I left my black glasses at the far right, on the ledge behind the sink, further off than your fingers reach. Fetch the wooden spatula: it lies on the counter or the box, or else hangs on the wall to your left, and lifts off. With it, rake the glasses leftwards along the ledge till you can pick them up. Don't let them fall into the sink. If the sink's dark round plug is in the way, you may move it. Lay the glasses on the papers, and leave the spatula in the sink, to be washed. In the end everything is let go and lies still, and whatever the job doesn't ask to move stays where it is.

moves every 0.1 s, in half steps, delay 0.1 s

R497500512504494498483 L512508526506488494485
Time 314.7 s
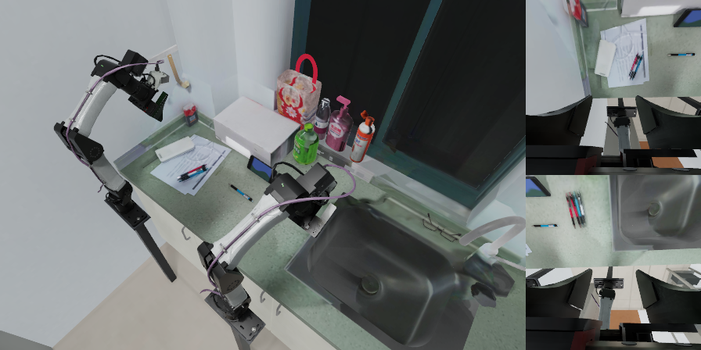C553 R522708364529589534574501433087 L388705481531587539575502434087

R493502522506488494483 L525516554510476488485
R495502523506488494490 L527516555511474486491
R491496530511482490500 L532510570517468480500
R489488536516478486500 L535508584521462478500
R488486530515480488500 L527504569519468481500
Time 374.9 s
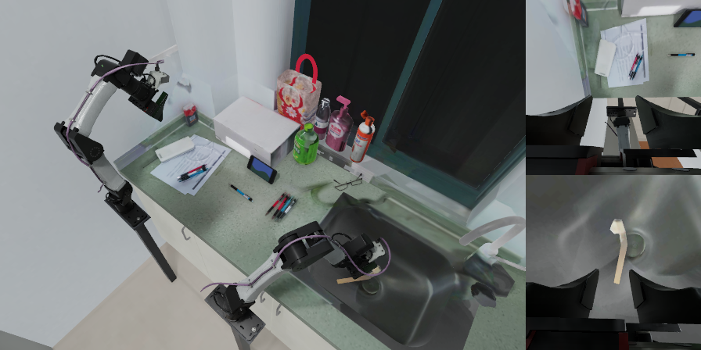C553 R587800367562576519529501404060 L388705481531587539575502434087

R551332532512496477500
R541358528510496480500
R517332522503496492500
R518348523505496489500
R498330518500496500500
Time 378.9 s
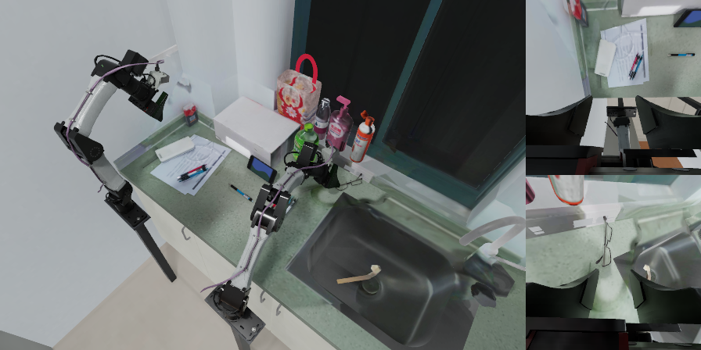C553 R569765444588544518536463414060 L388705481531587539575502434087

R500460533511492493500
R500464533510492492500
R500470533509492494500
R500474531508490495500
R500472531508490495500
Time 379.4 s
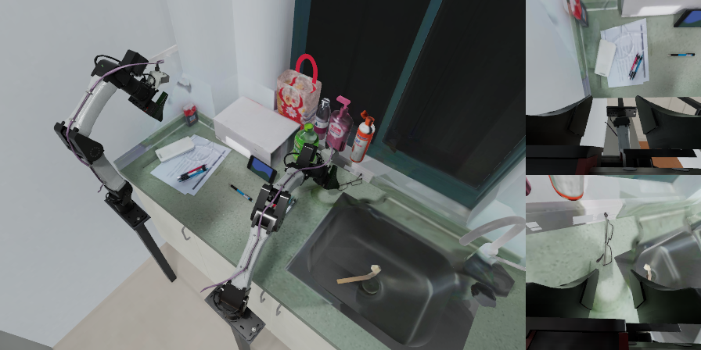C553 R569768444588545518537462415060 L388705481531587539575502434087

R500468531508490495500
R500466531509490496500
R501466532509490496500
R500464533509490496500
R502462534510490495500
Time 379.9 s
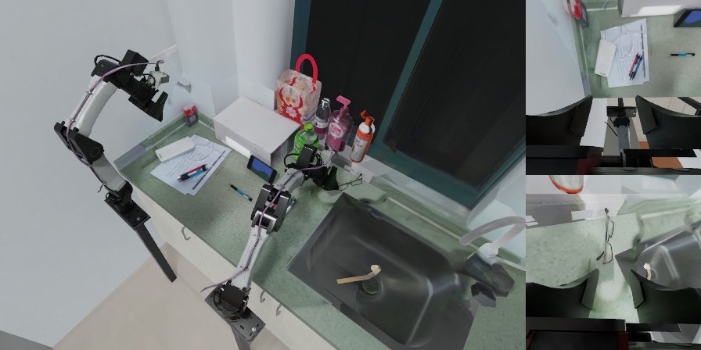C553 R568769443587546517537461416060 L388705481531587539575502434087

R502458534511492493500
R504454535513492494500
R504452535514492492500
R504452535514492492500
R504452535514492492500
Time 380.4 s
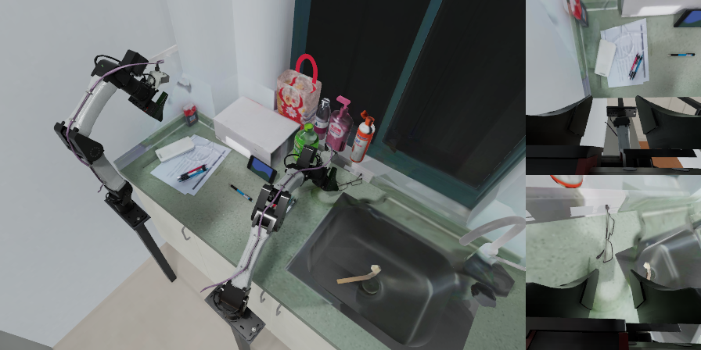C553 R568770443587547517538460416060 L388705481531587539575502434087

R504452535514492492500
R504452535514492492500
R504452535514492492500
R504452535514492492500
R504454535513492494500
R502462530513494494500
R501474522510494495500
R498486515507496497500
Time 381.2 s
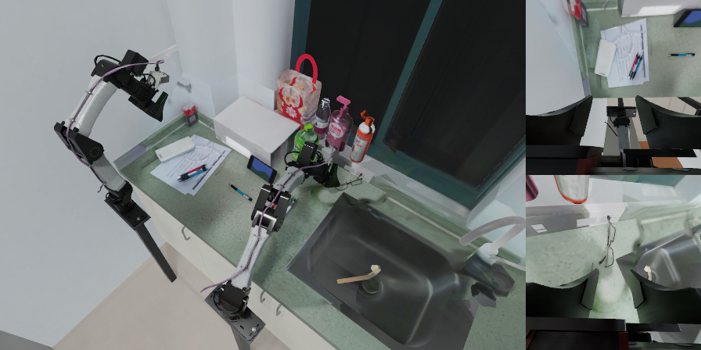C553 R569766446587545520539463416060 L388705481531587539575502434087

R496488514507496497500
R497488512504496498500
R497488512504498498500
R497488512504498498500
R497488512507498497500
R496490510
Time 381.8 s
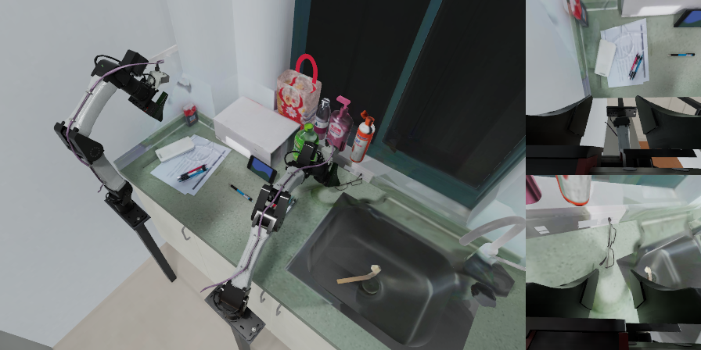C553 R569766446587544521539463416060 L388705481531587539575502434087

R496492510
R496492510
R496492510
R496492510
R496492510
R495494508
R496496507
R496498502
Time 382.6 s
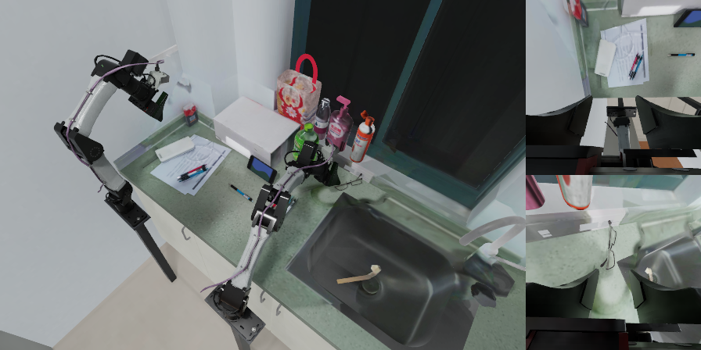C553 R569765447588543522539464415060 L388705481531587539575502434087

hold
hold
hold
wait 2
R498496499
R500494500
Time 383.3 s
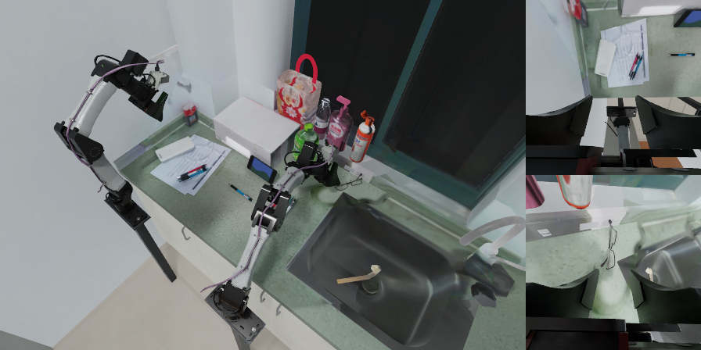C553 R569766447587543522539464415060 L388705481531587539575502434087

R500492500
R500492500
R500492500
R500490500
R500490500
R500490500
R517504511
R533518519
R545530526
R545546519
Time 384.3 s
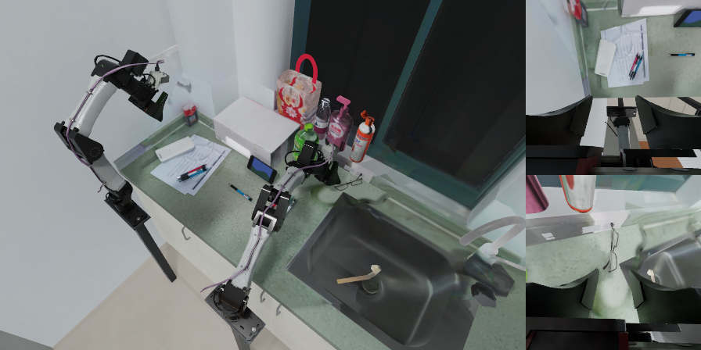C553 R571766450588542524539466415060 L388705481531587539575502434087

R538550503492502505500
R536544492491504504500
R530534490491502504500
R524530489491502504500
R519528488492502505500
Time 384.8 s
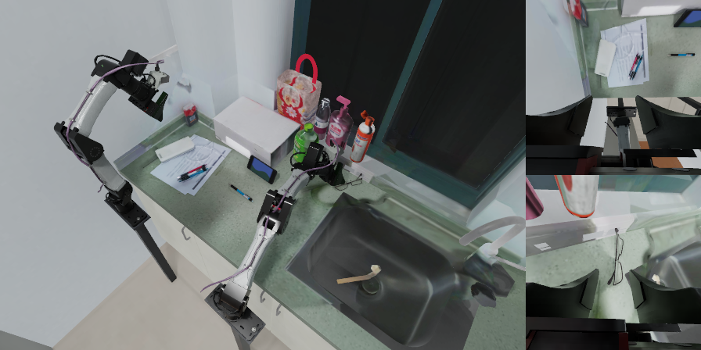C553 R577771454588541524539467414060 L388705481531587539575502434087

R517530485492502505500
R516534482492502505500
R518534483492502505500
R521536482492502505500
R519536486492500505500
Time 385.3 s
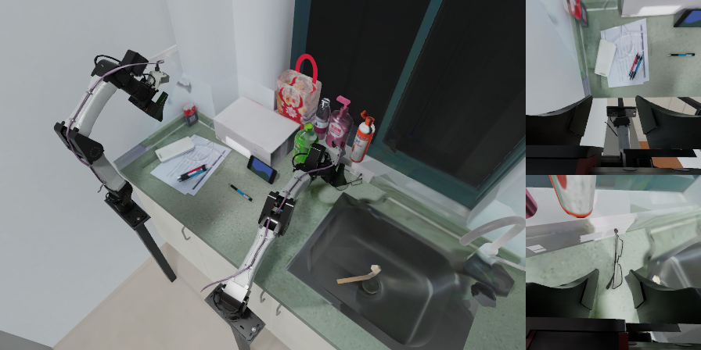C553 R579773453588541524539467414060 L388705481531587539575502434087

R514528485492500505500
R510518488493500503500
R506512490
R506512490
R506512490
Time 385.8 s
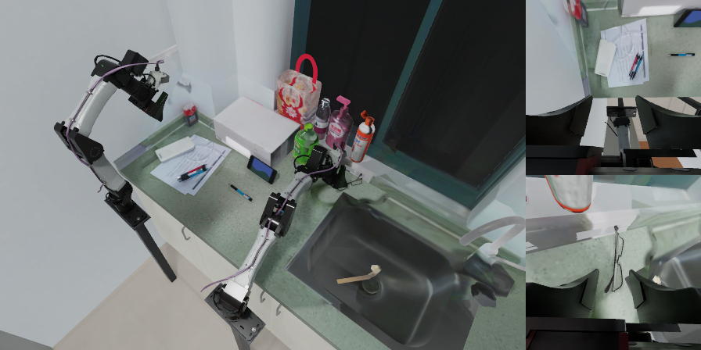C553 R580776452588542524539466415060 L388705481531587539575502434087

R506512490
R506512490
R506512490
R506512490
R506512490
R505512492
R504510493
R502508497
R499506497
R499506497
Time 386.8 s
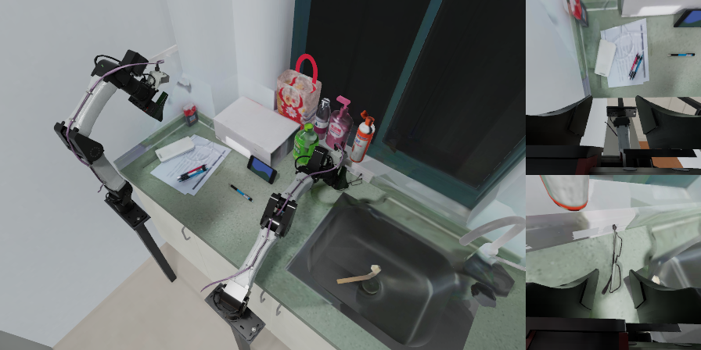C553 R581777452588543523539465415060 L388705481531587539575502434087

R499506497
R499506497
R499506497
R499506497
R499506497
R499506497
R499506497
R499512497497502501460
R499516497497502501460
R499520497499502502460
R499522497499502502476
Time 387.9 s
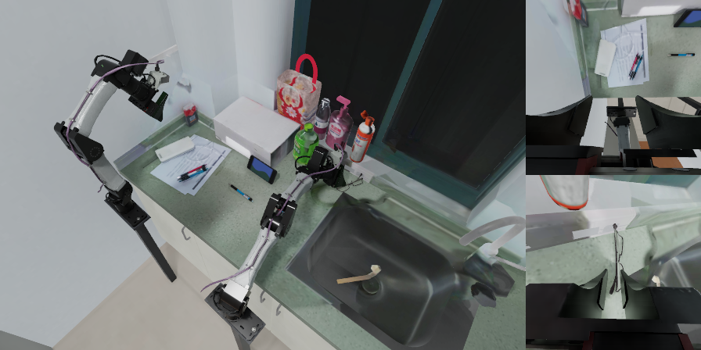C553 R581777452588543523539465415024 L388705481531587539575502434087

R499524497499502502478
R499522497499502502478
R498522496499502502478
R498522496
R498524496
R498522496
R498524496
R498524496
R498522496
R498522496
R498524496
R498522496
R498522496
R498522496
R498524496
R494474494503502499490
R489426491505500496490
R483380482509500494490
R479336477511502490490
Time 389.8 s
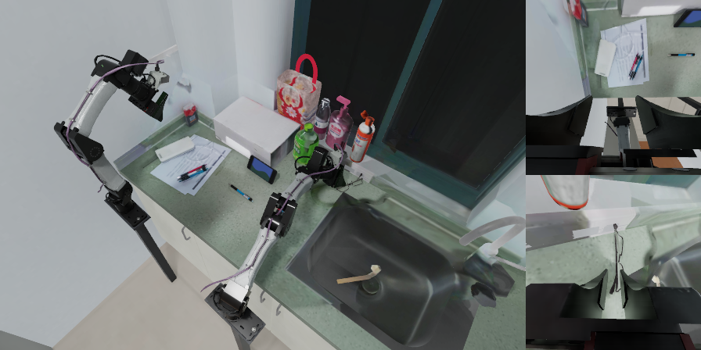C553 R580777451587543523540465416023 L388705481531587539575502434087

R489342484516504486490
R479318489520500484490
R479356492516500486490
R465346492516494486490
R439340499515482488490
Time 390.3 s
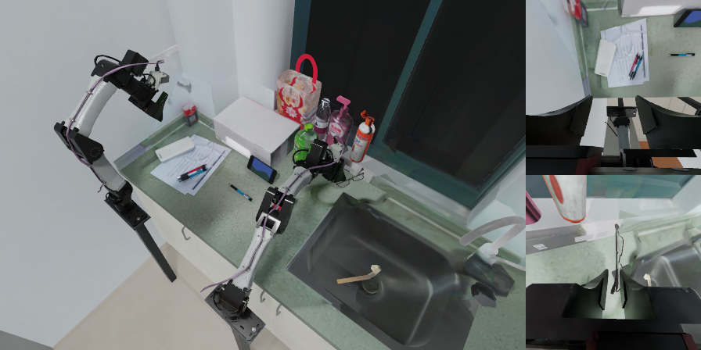C553 R577760447587542525541466415022 L388705481531587539575502434087

R442360501514482490490
R419344520518472490490
R438368527520476491490
R423392525515470495490
R416406525511466498490
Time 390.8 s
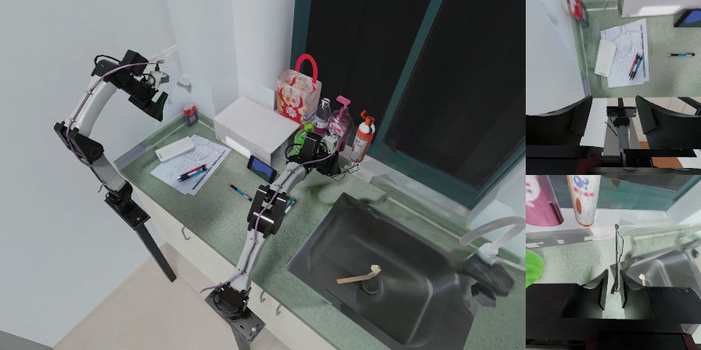C553 R568746446584542534549466420022 L388705481531587539575502434087

R409416520508464498490
R399410528511460498490
R393408531513458499490
R395412531513458499490
R396416534513460499490
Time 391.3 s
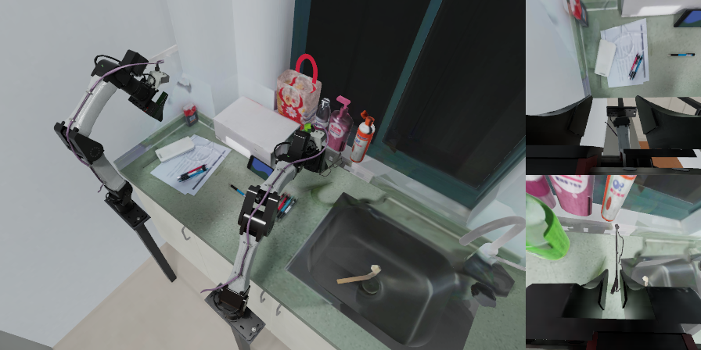C553 R553742449573547549566467433022 L388705481531587539575502434087

R394424532513460499490
R391430533511460498490
R414434524511468498490
R416432525514468497490
R411432524514468497490
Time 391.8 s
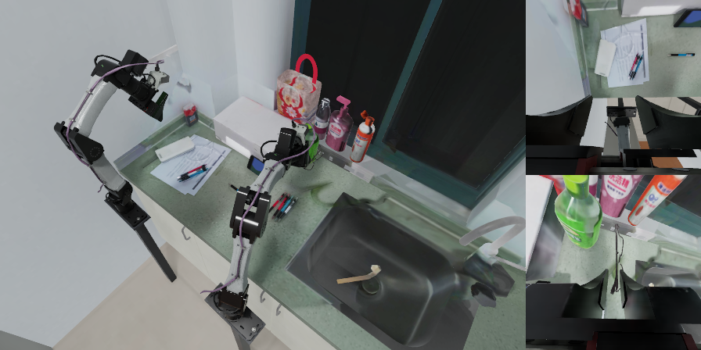C553 R536740454560549563580469448022 L388705481531587539575502434087

R399432528514466497490
R412426527517470496490
R406428528517470496490
R406428526517470496490
R399430528517468496490
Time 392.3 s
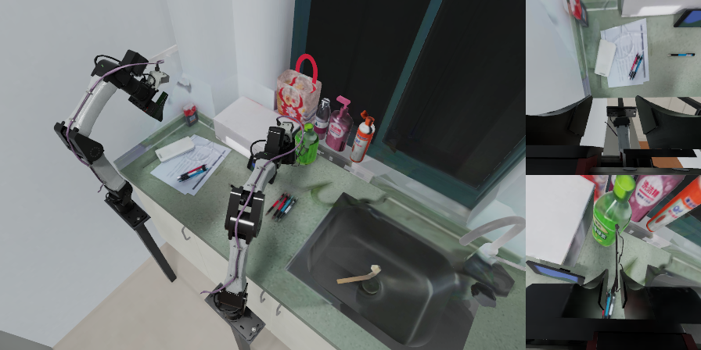C553 R523740459548551571588470462022 L388705481531587539575502434087

R412428523517472496490
R410428523517470496490
R410428523518470497490
R400428524518468497490
R412428520518472497490
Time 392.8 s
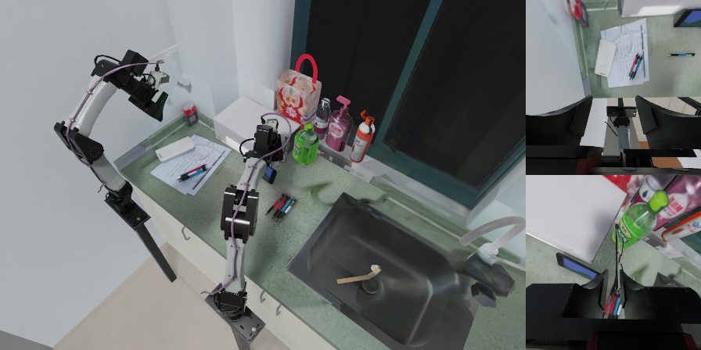C553 R507740464535552578593470478022 L388705481531587539575502434087

R408426522518472497490
R407426524520472498490
R399426526520470498490
R412426523520474498490
R410426526522474499490
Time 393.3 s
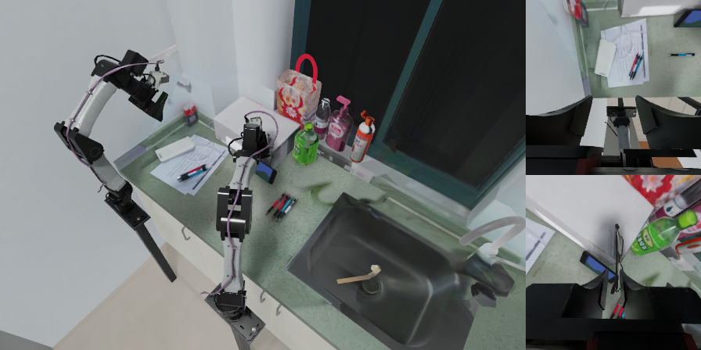C553 R493741467523553582595471492022 L388705481531587539575502434087

R408426529523472501490
R399426536523470501490
R412426534524474499490
R409428542526474500490
R408440544523474501490
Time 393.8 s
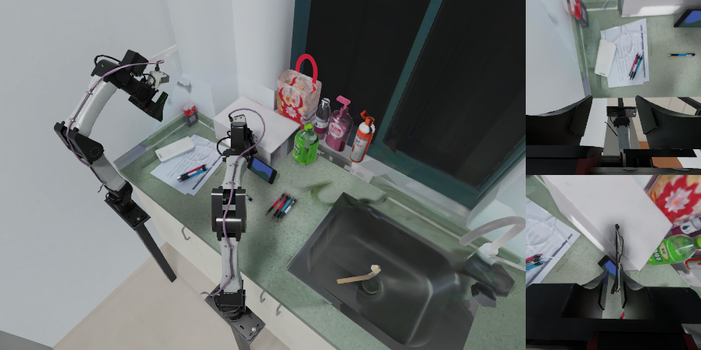C553 R478738470511551585596472505022 L388705481531587539575502434087

R400448550523472501490
R412454541522476499490
R409458542523476501490
R407454546525476502490
R401450556527474503490
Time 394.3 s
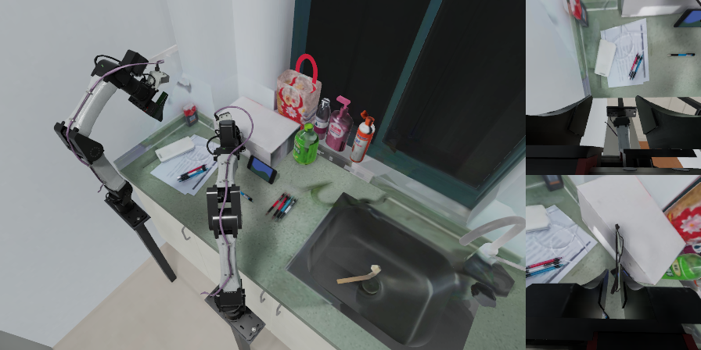C553 R464739476500549587595471516022 L388705481531587539575502434087

R413448547527476503490
R411452548527478503490
R411454550528478504490
R402454561531478503490
R415456548528480504490
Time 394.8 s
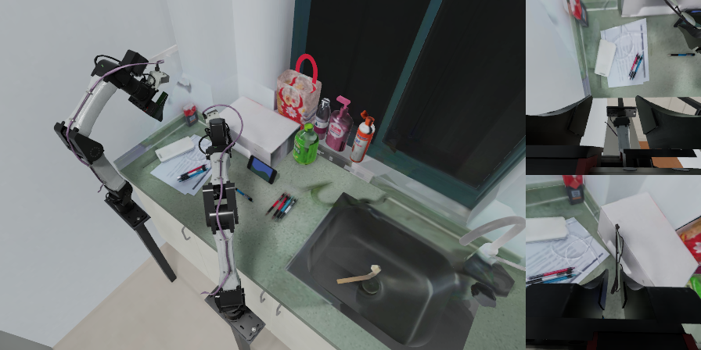C553 R451740484490543590593471524022 L388705481531587539575502434087

R413462544527480503490
R410464545527480505490
R403466552530478505490
R415466541527482505490
R419484531521482504490
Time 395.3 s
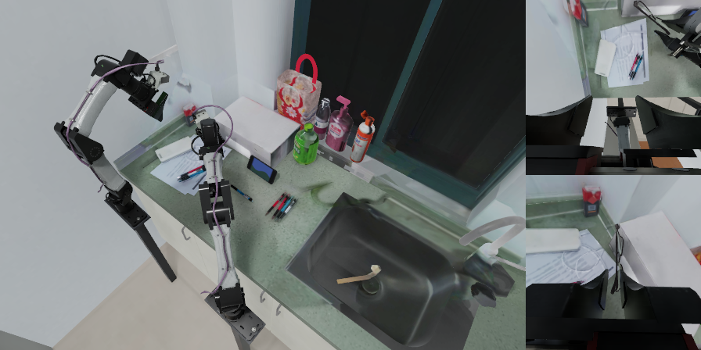C553 R438745491481538591590470531022 L388705481531587539575502434087

R425494528519484503490
R425502533519484503490
R436494526518486505490
R450506516511488502490
R466512509506490502490
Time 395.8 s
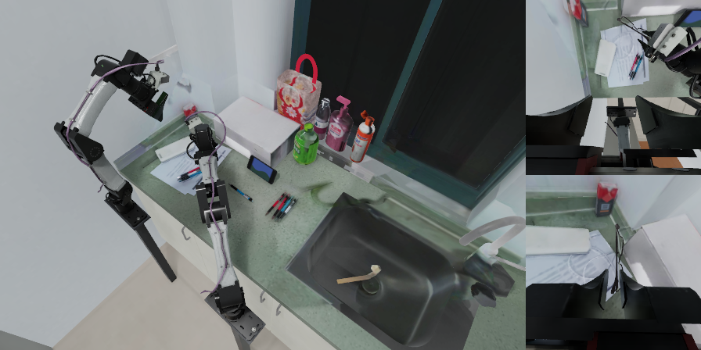C553 R429756495476539589588470537022 L388705481531587539575502434087

R476520508504492500490
R477514507504494500490
R481520504502494501490
R485518502502496501490
R487518501502496501490
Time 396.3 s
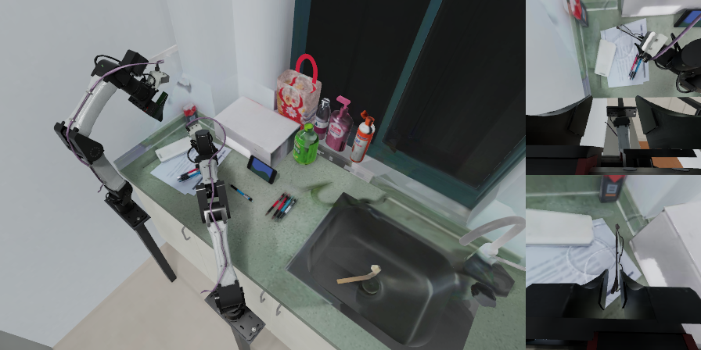C553 R429766494476544587587471539022 L388705481531587539575502434087

R487518501500496500490
R487518499
R485518498500496500490
R485510498
R485512498500496500490
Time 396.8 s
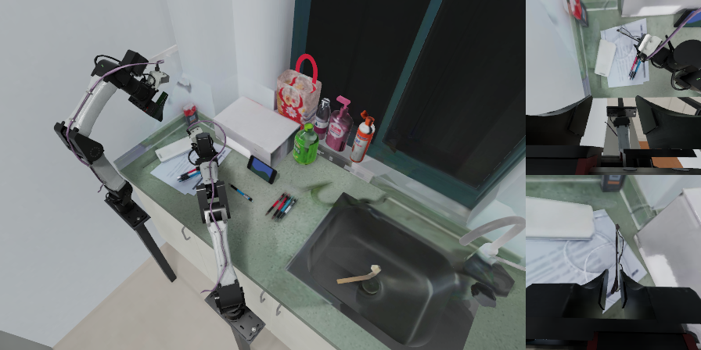C553 R429771494476546585587471540022 L388705481531587539575502434087

R488514497
R489518495497496501490
R489518495
R489512495
R489508495
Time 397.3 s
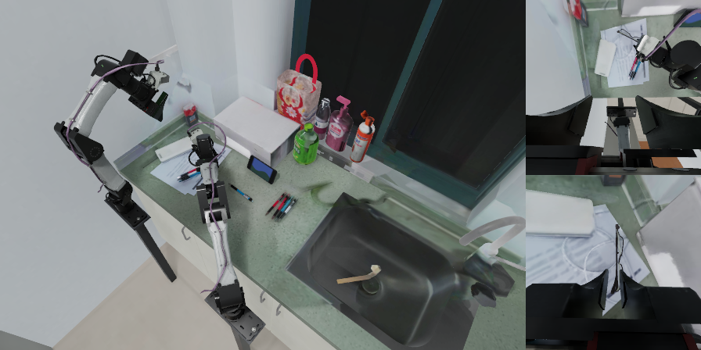C553 R429774494476548584587472541022 L388705481531587539575502434087

R488504497
R488504497
R488504497
R488504497
R488504497
R488504497
R490504496
R490504496
R492502497
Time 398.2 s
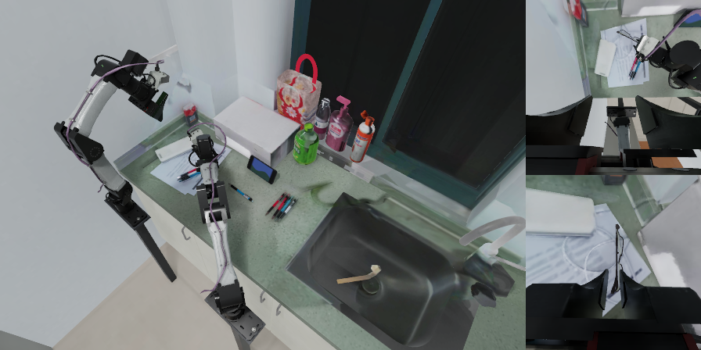C553 R429775494475548584587472541022 L388705481531587539575502434087

R492502497
R493502496
R493502496
R495502497
R495502497
R495502497
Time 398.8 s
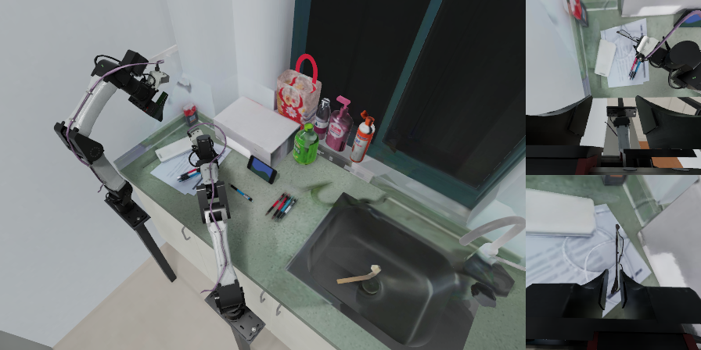C553 R429775494475547584587472541022 L388705481531587539575502434087

R492502497
R493502496
R493502496
R495502497
R495502497500498500533
R493502496500498500533
R492500497500498500529
R494496498
R494494501
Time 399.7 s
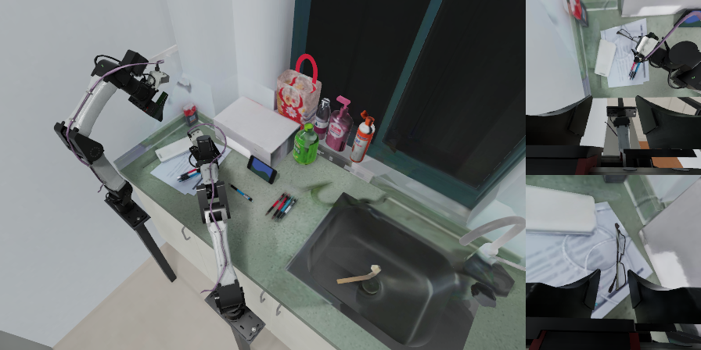C553 R429776493475548584587472542054 L388705481531587539575502434087

R496494500
R496494500
R493448507511498502500
R490402515520498506500
R491356518529498507533
R491358518529498507533
R491314522538500507520
R492322521537500509500
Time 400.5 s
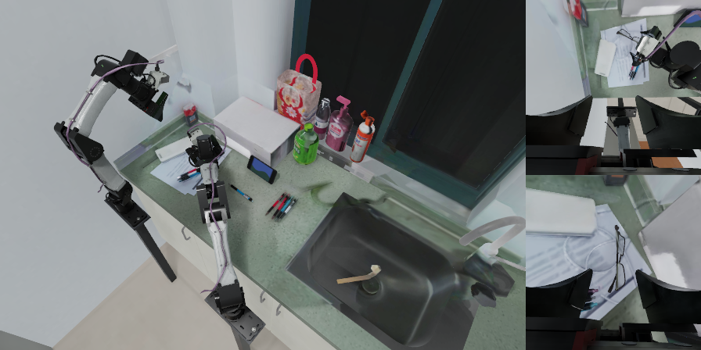C553 R428774493475547585587472542086 L388705481531587539575502434087

R491338518533500507500
R504318509532502509500
R504340505528502508500
R502356504526502507500
R514334497525504509500
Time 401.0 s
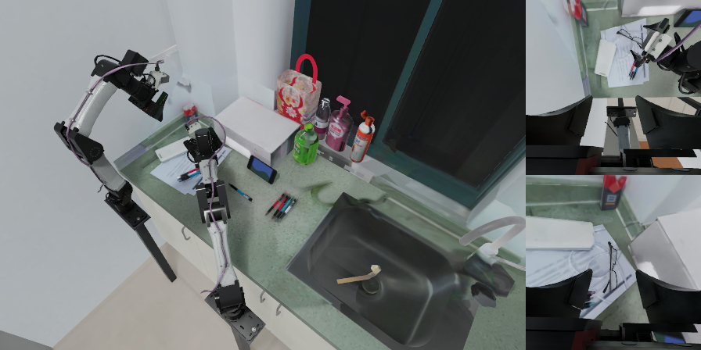C553 R428759495474538589587470539087 L388705481531587539575502434087

R514358497522504507500
R541346476514508509500
R541366476511508509500
R564358458501512510500
R572372446495516511500
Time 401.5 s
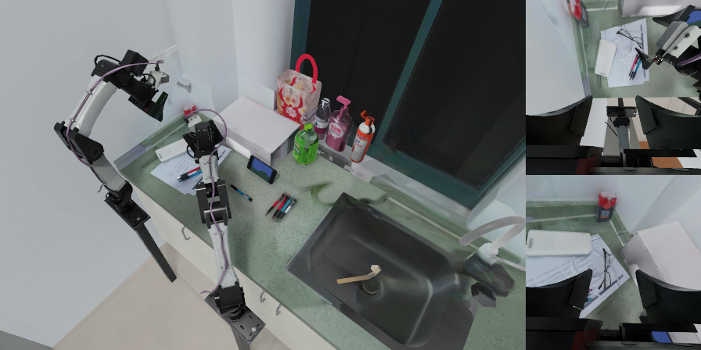C553 R431747494475535590588470536087 L388705481531587539575502434087

R575394429485516512500
R575408422481518512500
R552426440486514510500
R549440434484514511500
R550452425479514510500
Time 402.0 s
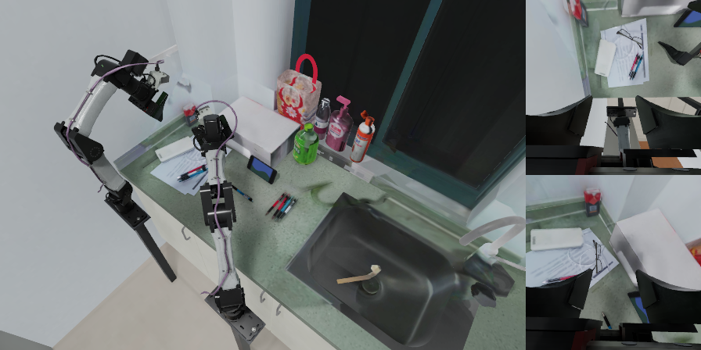C553 R444736485481542589592476531087 L388705481531587539575502434087

R556452415476516511500
R549440429485514509500
R542434434489514510500
R532438438492512509500
R527448439492510509500
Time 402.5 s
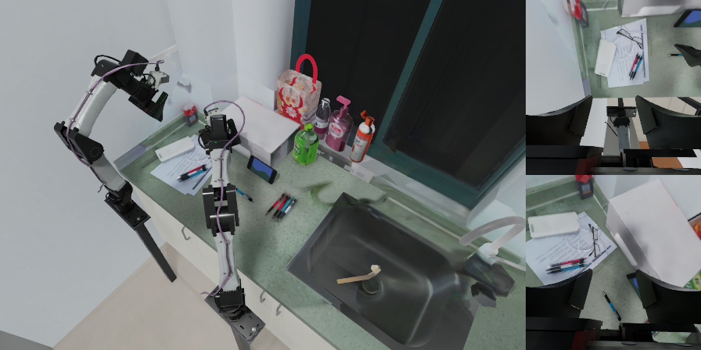C553 R452736475486554583594482528087 L388705481531587539575502434087

R526450443493510507500
R525448452496510507500
R522446457498508506500
R520446461498508506500
R518446460500508507500
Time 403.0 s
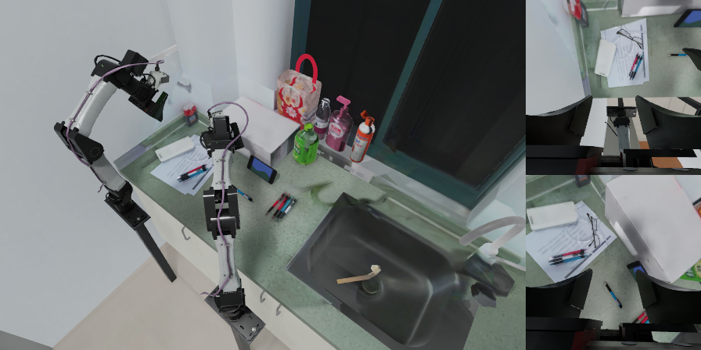C553 R455736469487559579596486526087 L388705481531587539575502434087

R519444462501508506500
R517442461501508506500
R515442469503506507500
R513444473504506505500
R511446476504506505500
